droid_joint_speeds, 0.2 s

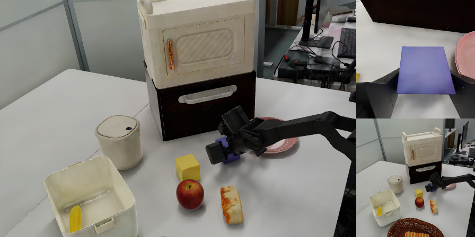R joints -12 140 107 -11 16 14, 606 -173 38, 62 -41 -67, -54 -84 2, 55. Camera 163 680 797, 50 -67 -55, -83 -55 -8

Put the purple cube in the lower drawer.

[0.01, 0.03, -0.01, 0.05, 0.00, 0.00, 0.84]
